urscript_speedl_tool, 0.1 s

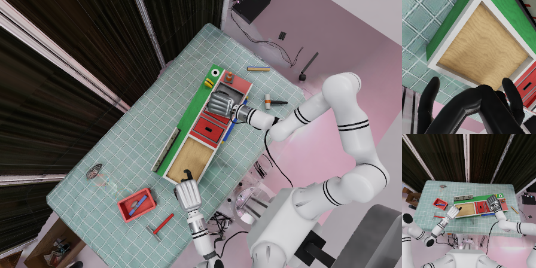R 70 960 271, 3 99 11, -98 0 21, 35, tips -23 90 124, -43 117 151, -31 77 82, -45 76 74, -65 69 67. L -64 957 -53, 12 93 36, -18 -33 92, 84, tips 26 78 135, 43 150 147, 39 79 96, 49 70 65, 58 73 48. Camera 1123, -1 99 15, 100 1 0

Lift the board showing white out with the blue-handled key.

speedl(in_tool([0.002, -0.003, 0.005, 0.02, 0.05, 0.40]), a=5) # right
rq_move(255) # right
set_thumb([0.000, 0.000, 0.000]) # right
set_index([0.000, 0.000, 0.000]) # right
set_middle([0.000, 0.000, 0.000]) # right
set_ring([0.000, 0.000, 0.000]) # right
set_little([0.000, 0.000, 0.000]) # right
speedl(in_tool([0.000, 0.000, 0.000, 0.00, 0.00, 0.00]), a=5) # left
rq_move(28) # left
set_thumb([0.000, 0.000, 0.000]) # left
set_index([0.000, 0.000, 0.000]) # left
set_middle([0.000, 0.000, 0.000]) # left
set_ring([0.000, 0.000, 0.000]) # left
set_little([0.000, 0.000, 0.000]) # left
